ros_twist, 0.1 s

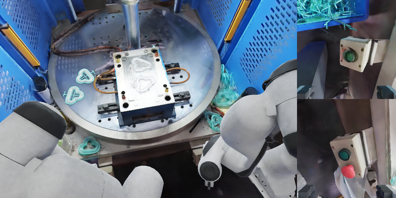R 94 -88 -38, 18 -38 -91, 88 -36 32, 78. L 145 447 -51, 19 -38 -91, 97 -5 22, 78. Camera 16 252 919, 46 -14 -88, -28 -96 0

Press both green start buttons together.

finished: true
